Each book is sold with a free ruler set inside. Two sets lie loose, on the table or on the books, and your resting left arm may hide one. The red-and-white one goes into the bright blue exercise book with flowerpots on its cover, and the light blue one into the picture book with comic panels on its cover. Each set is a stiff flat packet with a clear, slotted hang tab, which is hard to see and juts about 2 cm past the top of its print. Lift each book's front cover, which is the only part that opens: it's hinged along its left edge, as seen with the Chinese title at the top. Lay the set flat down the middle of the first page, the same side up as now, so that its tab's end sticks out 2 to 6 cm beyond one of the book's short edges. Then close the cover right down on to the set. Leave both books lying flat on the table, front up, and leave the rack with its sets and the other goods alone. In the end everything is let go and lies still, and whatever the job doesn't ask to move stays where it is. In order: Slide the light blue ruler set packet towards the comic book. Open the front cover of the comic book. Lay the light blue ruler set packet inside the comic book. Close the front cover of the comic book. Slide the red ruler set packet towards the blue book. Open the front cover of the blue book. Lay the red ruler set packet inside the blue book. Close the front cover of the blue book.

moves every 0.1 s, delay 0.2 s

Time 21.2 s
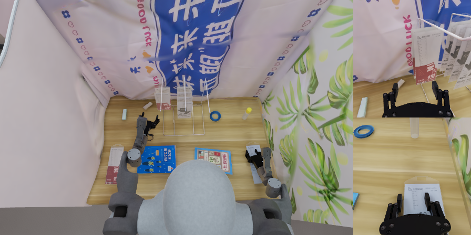C567 R605799323491556582599499512047e598729196 L462755363519527594598502480071e436746222

R499504498
R499504498
R499505498
R500500500500500500500
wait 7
R495501501
R490502503
R485502504
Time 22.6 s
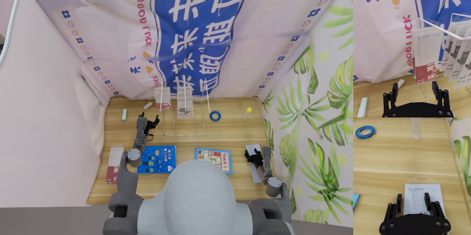C567 R604799324490556582599500513047e598729196 L462755363519527594598502480071e436746222

R485502503
R486502502
R488502502
R489502502
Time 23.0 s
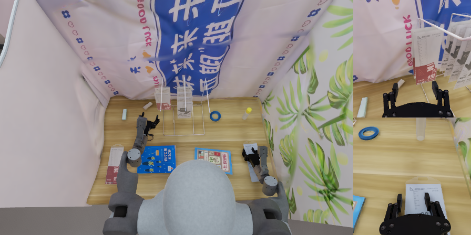C567 R600800325490556583599499513047e597730197 L462755363519527594598502480071e436746222

R490502501
R490502501
R490502501
R492502501
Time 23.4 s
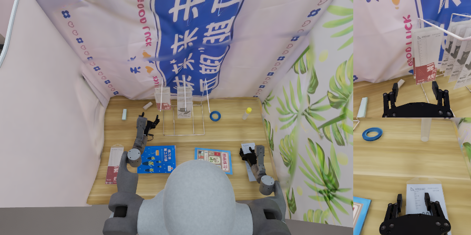C567 R597800326490556583599499513047e596731197 L462755363519527594598502480071e436746222

R495502501
R497502500
R498501499
R498502499
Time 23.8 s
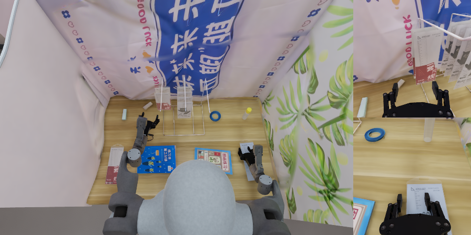C567 R595800326490556583599499513047e595732197 L462755363519527594598502480071e436746222

R498502499
R498501500
R498501500
R499502499
R498493499500498500524
R498485499501497499524
R497485498505492496516
R493490495507486495500
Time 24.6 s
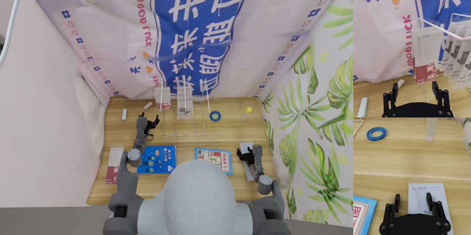C567 R594799326489556582599500514061e596731197 L462755363519527594598502480071e436746222

R489497487506483494500
R485498483506483494500
R480500478505483495500
R477501476504483495500
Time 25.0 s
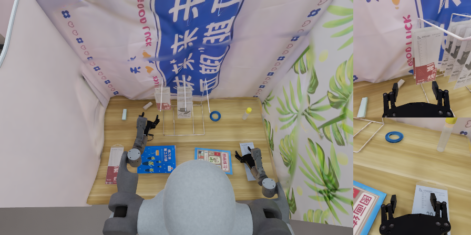C567 R590795322476550583594491533070e601726195 L462755363519527594598502480071e436746222

R474501475503483496500
R473500475502484496500
R481499482501489497500
R478497484501489497500
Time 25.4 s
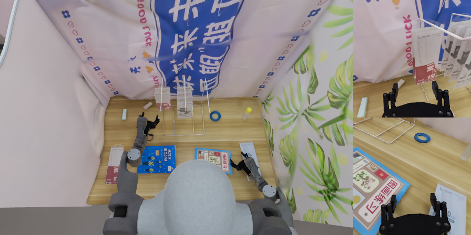C567 R580796312460548578582482554070e605721193 L462755363519527594598502480071e436746222

R472497482502486496500
R475497484502488497500
R475496486501488496500
R470495485501486495500
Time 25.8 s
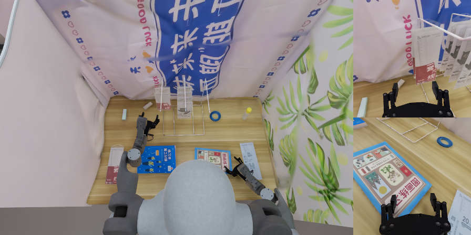C567 R570796305450550570571478567070e608717192 L462755363519527594598502480071e436746222

R475495488501489496500
R474495490500489496500
R468494489500486494500
R476493494501489496500
